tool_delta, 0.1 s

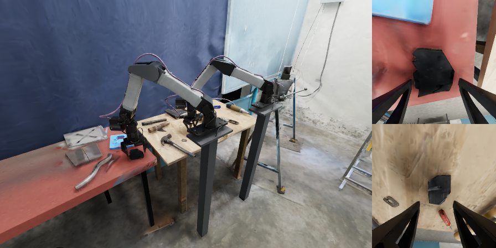R 40 605 1006, 4 100 -1, 61 -2 79, 61. L -276 605 738, 2 100 -1, 92 -2 38, 84. Camera 646, 0 50 87, 100 0 0

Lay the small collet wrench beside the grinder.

R492455474501502480501 L503500470501500500501
